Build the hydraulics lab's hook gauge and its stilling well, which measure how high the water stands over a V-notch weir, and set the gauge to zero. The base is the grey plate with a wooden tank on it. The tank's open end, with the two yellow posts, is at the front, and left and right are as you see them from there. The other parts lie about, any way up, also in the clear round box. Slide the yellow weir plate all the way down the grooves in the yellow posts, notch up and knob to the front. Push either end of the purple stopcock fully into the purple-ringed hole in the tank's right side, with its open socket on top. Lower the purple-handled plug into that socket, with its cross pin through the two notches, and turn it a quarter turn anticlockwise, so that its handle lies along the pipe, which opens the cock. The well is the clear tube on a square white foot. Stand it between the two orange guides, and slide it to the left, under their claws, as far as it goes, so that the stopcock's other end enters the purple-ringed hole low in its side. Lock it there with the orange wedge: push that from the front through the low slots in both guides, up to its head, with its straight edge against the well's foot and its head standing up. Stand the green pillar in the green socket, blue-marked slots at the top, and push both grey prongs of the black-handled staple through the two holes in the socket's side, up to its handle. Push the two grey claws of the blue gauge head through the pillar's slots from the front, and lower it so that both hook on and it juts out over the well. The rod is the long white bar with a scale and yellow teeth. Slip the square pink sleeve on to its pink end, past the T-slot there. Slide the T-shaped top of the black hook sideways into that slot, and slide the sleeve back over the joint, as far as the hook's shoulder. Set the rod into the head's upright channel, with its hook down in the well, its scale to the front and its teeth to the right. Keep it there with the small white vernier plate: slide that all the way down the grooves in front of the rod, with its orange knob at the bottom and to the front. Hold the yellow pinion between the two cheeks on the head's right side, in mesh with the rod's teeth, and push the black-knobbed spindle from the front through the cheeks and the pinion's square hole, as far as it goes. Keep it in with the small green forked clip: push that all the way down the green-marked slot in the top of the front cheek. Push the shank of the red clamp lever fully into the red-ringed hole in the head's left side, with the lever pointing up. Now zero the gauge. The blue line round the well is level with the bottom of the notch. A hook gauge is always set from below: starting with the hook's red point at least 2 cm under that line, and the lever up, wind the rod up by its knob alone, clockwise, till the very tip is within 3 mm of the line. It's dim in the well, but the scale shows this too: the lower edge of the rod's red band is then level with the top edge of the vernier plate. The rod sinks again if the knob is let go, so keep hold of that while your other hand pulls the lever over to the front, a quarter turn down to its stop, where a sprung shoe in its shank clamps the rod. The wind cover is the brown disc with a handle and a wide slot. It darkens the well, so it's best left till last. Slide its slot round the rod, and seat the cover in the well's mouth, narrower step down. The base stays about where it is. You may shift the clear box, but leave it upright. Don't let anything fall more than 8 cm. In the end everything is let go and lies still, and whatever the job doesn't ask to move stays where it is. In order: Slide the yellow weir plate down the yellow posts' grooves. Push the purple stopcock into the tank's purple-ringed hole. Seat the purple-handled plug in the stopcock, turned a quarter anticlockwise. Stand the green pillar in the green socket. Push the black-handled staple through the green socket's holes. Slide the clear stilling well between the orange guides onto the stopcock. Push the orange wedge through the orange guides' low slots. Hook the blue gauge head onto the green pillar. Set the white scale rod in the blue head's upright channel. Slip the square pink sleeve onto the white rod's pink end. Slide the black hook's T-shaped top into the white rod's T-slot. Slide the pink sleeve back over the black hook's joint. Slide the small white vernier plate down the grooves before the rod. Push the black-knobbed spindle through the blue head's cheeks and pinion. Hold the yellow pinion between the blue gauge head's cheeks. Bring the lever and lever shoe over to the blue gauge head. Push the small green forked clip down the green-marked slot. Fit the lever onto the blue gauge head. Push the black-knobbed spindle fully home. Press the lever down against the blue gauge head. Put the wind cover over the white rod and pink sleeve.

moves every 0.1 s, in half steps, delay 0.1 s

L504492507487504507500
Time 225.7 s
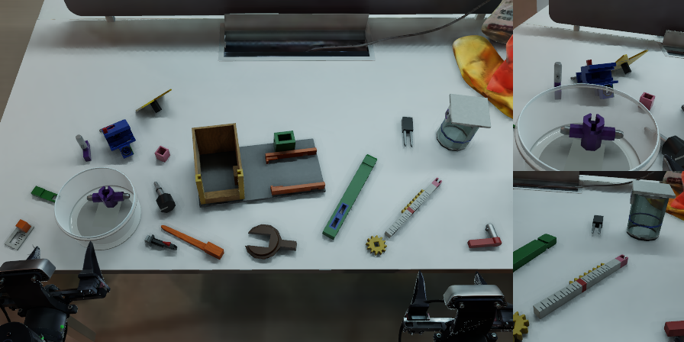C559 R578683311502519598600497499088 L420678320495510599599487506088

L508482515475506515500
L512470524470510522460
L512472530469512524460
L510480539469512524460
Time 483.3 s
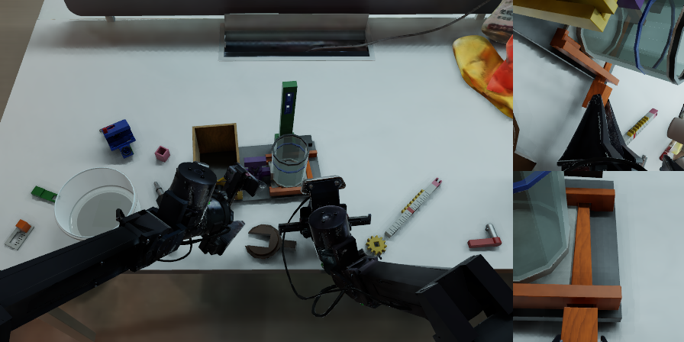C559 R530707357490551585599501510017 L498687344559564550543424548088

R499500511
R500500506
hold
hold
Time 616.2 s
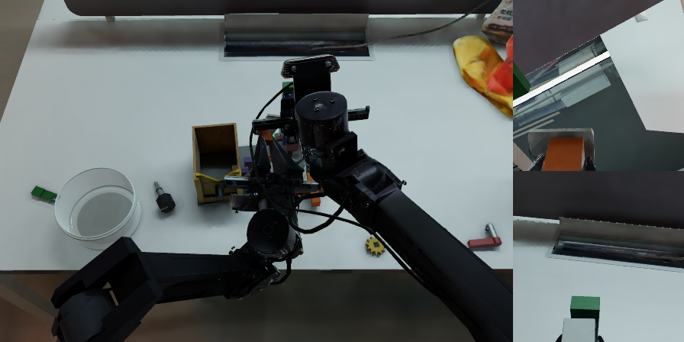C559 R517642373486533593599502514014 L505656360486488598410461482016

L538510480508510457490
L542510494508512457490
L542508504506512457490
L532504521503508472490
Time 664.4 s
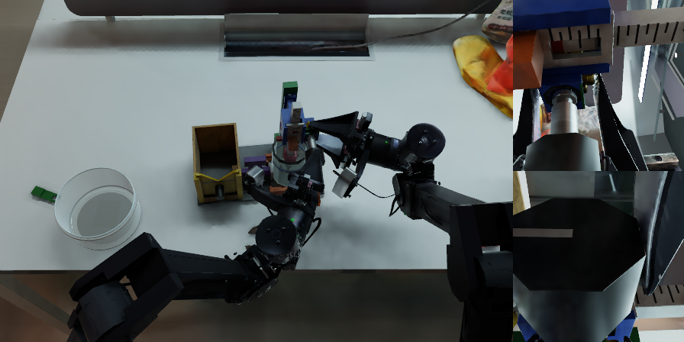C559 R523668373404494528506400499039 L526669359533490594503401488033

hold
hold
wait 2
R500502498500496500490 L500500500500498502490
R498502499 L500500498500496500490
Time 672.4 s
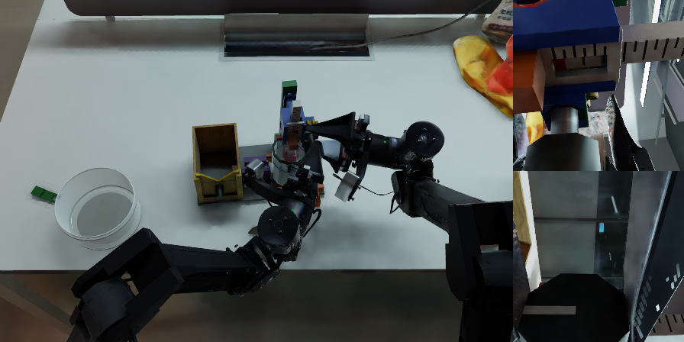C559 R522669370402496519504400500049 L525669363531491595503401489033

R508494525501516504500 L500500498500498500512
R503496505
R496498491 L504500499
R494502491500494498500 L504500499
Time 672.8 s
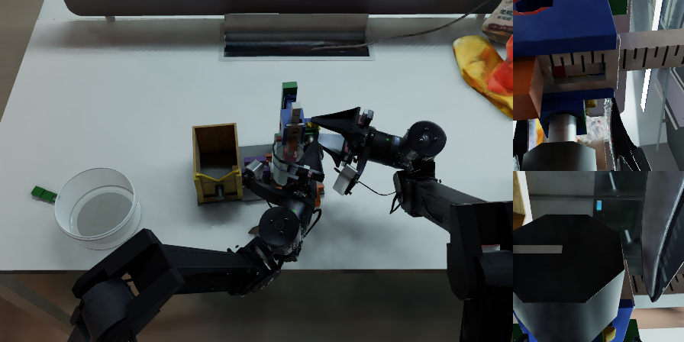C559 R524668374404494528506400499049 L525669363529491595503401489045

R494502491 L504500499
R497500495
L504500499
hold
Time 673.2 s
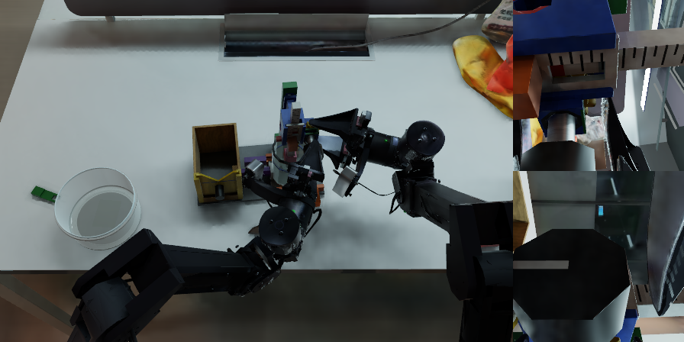C559 R523668373404495526505400500049 L525669363529491595503401489045

hold
hold
hold
R523500494 L495504479
R547502488 L487508456
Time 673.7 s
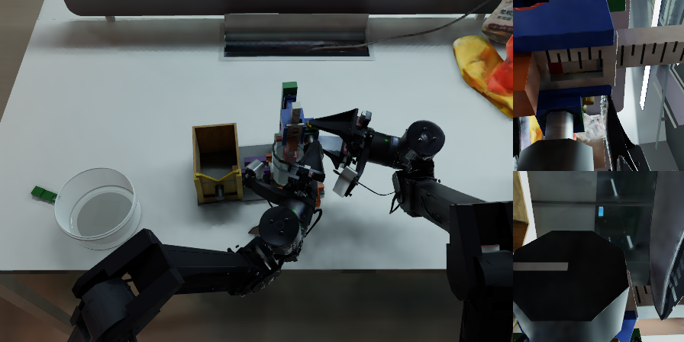C559 R523668373403495526505400500049 L525669363530491595503401489045

R568498491497504503481 L469504442496500501492
R575490495493510504481 L452494442494498500492
R561488497493510504489 L451494455494496500495
R543484508489512505500 L440498476488496501500
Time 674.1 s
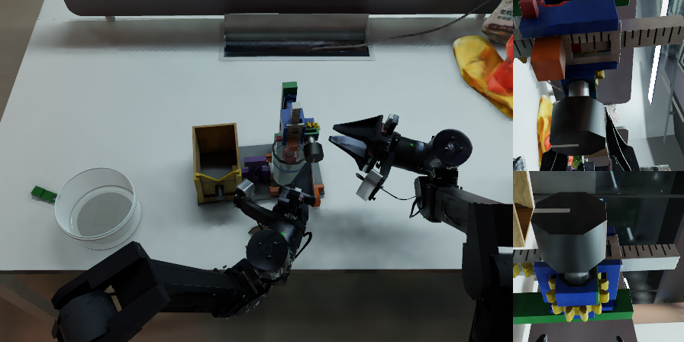C559 R535668372405495530506400501031 L520671352532494595506400492039

R531484517483516506500 L426502492484496502500
R529482526479522507500 L418502500480496503500
R522490521485518506500 L445506502484498504500
R522496521484518504500 L449508503483500504500
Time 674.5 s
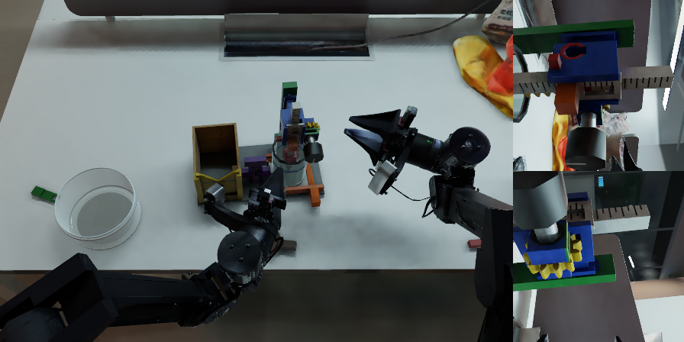C559 R541664374408495539509401508030 L508670350530503595507400501038

R525500525483522504500 L437512504479502507500
R530496528480526503500 L424510509475500508500
R530500529480526501500 L422514509473498509500
R532506527477528500500 L421518508471500509500
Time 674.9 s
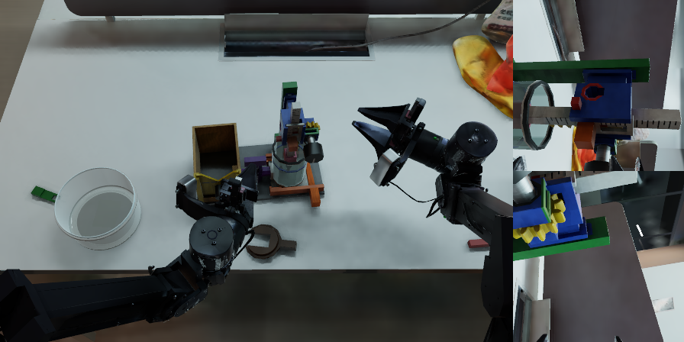C559 R545663378414498551513402517030 L496670351530516594511401513038

R529510524482524501500 L431518505473500509500
R528512522481524499500 L432518507473500509500
R530518519479526497500 L428520508471498509500
R529516515481524497500 L434514507473500507500
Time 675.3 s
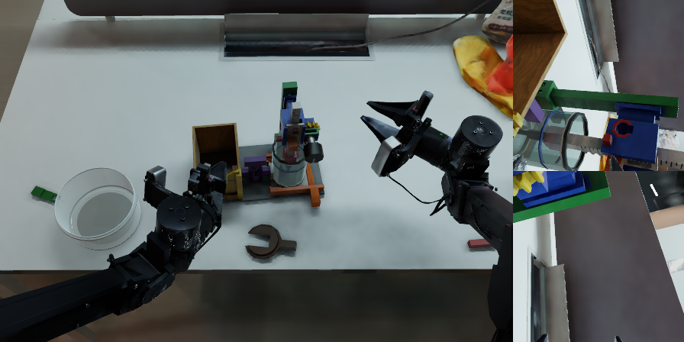C559 R550664382422505563515405526030 L483672352529532590516406528038

R530522513480522495500 L432514507473498509500
R532528511478522493500 L428516508469500510500
R529526509480522493500 L428516508472500511500
R528526505479520491500 L429516506470500512500
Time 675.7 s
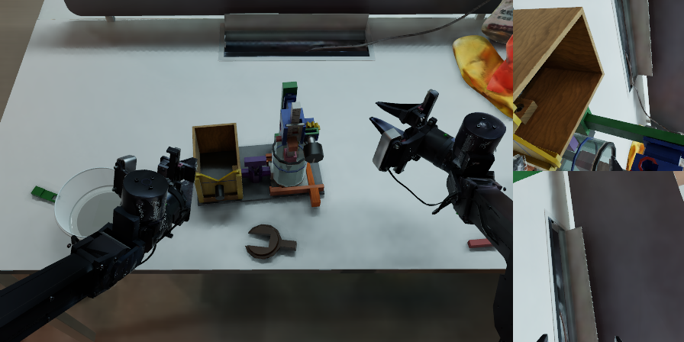C559 R555668384432516572516408536030 L470673355527548584520412544038

R532528502479520489500 L427518506468500512500
R529526501481518488500 L431516505471500509500
R531526498481520488500 L429522504470500512500
R530530495478520487500 L427524504468502512500
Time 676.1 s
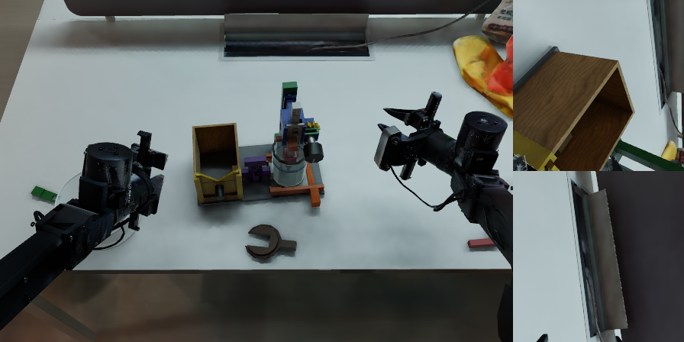C559 R560673384443530576515413546030 L457674357523563574524422558038

R530528495481516488500 L429522504470502512500
R529530491480514486500 L430524501470502512500
R530530486478516485500 L428524502468500510500
R530528486478516487500 L428522502469500510500
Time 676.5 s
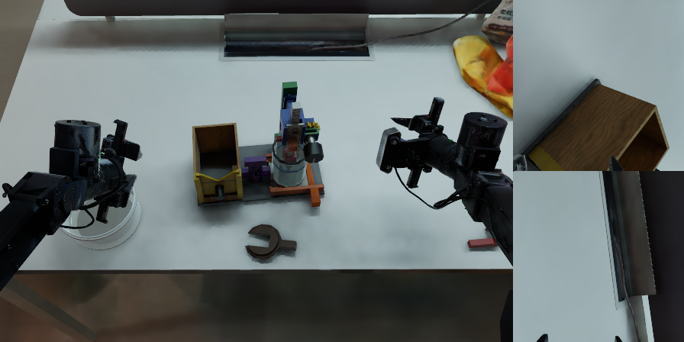C559 R565678382454545576514419556030 L444677359520576562529435571038

R529528482480514486500 L428524500469500510500
R528530479478512485500 L427524498468502510500
R528528479478512485500 L427524498468502512500
R529526476479510483500 L427524496468502512500
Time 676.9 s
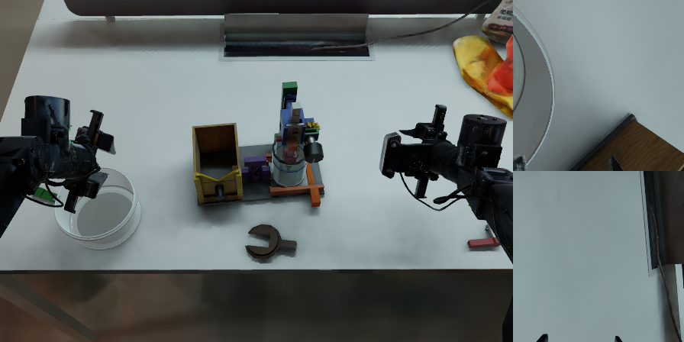C559 R570684378465559573512426566030 L430680361515587548532450581038

R528526472479510483500 L425526496469500510500
R528526470477510483500 L420526495468500510500
R518516483485506489500 L449520492477500508500
R518514481485504489500 L450520490477500508500
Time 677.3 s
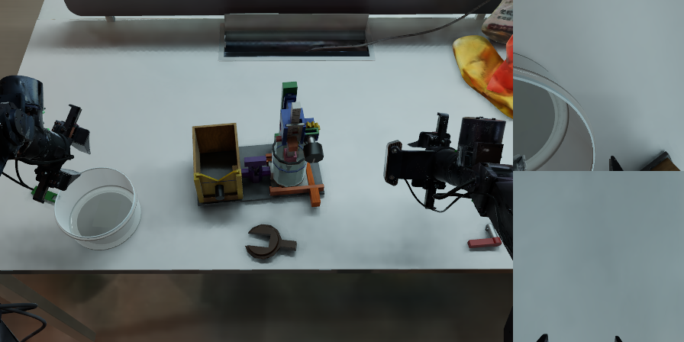C559 R575688373476572565509435575030 L416683362511594533534466588038

R521516476484504487500 L439520495475500508500
R525522469480506485500 L418526496472498511500
R519514477485506489500 L439522489478498510500
R519512477484504487500 L446520489479500507500
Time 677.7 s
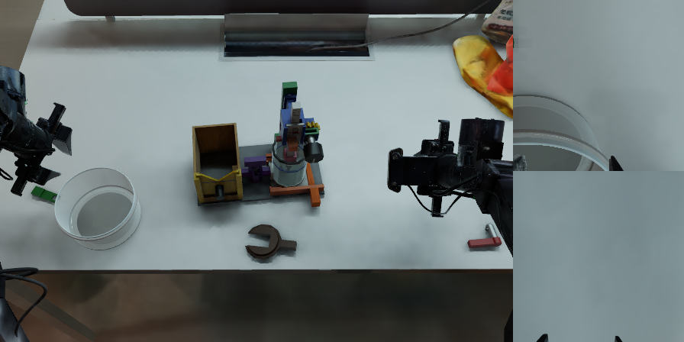C559 R578691368484580558507442581030 L406686364507598521535478591038

R522512472482504486500 L436522493477500508500
R526516465477506483500 L424528492473500509500
R518512475483504490500 L444522483479498507500
R521512468480502486500 L449520484481500507500
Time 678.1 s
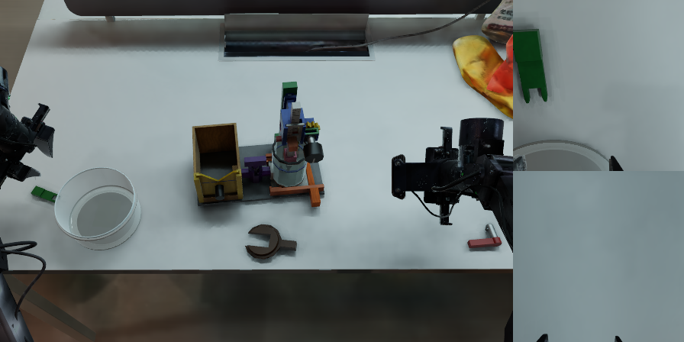C559 R582693363493587549505451587030 L394690365503599511535489593038

R527514460475502482500 L438520493479500507500
R525516461477502483500 L446522491481500505500
R528516456473502482500 L468516479484498504500
R532516448467502477500 L491502482490500502500
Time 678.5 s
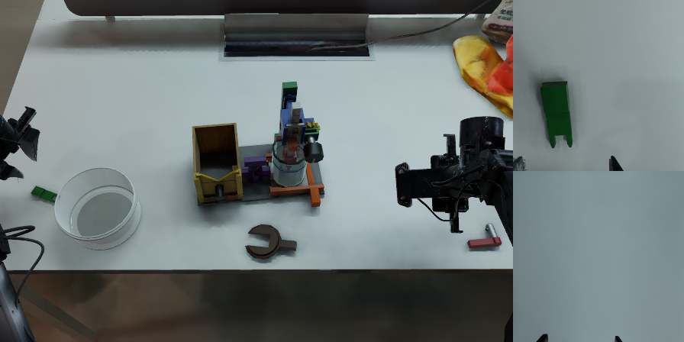C559 R586694357502592538502462592030 L385694365501600503535497593038

R540514438462502472500 L499498490
R540512436460500473500 L497500488
R524510457473500484500 L497504486
R521506462476498486500 L497504488
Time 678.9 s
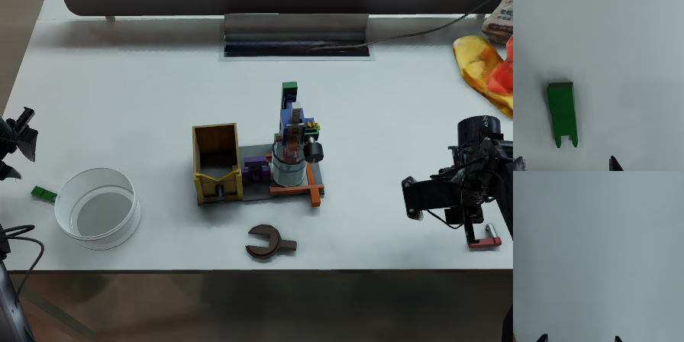C559 R593695348517597520499480598030 L385693365500600502536498593038

R522502465476498486500 L498502490
R524502463473498484500 L499502494
R516504473481498490500
R513504476483498492500
